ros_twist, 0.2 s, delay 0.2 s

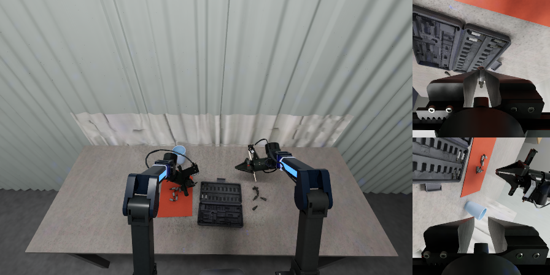R 457 -107 213, 17 87 -46, -29 49 82, 21. L 416 118 139, 11 -59 -80, 97 25 -6, 11. Camera -56 67 1016, 67 -2 -74, -3 -100 0

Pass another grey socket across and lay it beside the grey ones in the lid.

right_twist: {linear: {x: 0.015, y: 0.145, z: -0.019}, angular: {x: 0.00, y: 0.00, z: 0.01}}
right_gripper: {position: 0.022}
left_twist: {linear: {x: 0.053, y: -0.145, z: 0.055}, angular: {x: -0.86, y: 1.16, z: 1.01}}
left_gripper: {position: 0.000}
